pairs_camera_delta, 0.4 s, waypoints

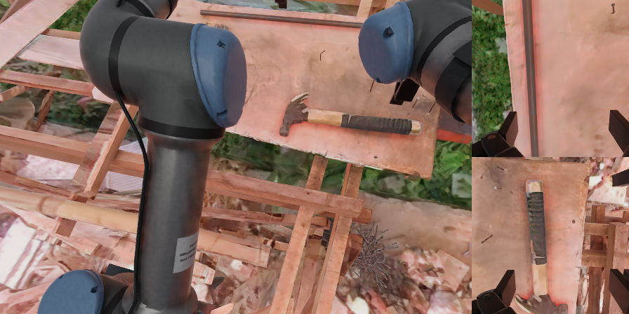R 310 -140 632, 13 43 89, -26 88 -39, 87. L 136 -439 886, 16 31 94, -23 93 -27, 87. Camera 772, -13 -44 -89

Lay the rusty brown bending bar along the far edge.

done
